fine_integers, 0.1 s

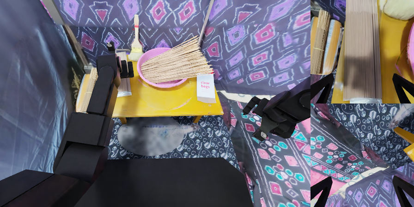R 413 -365 326, 13 -12 -98, 70 71 0, 99. L 659 188 321, 50 7 -86, 14 -99 0, 99. Base. Camera 218 26 805, 50 -1 -86, -2 -100 0
41268,-36530,32640,11283,27529,-986,9922,65857,18780,32072,-29874,-2138,-8060,9910,0,0,0

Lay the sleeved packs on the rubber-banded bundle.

41267,-36535,32635,11288,27531,-986,9988,65857,18783,32073,-29872,-2151,-8062,9909,955,79,7
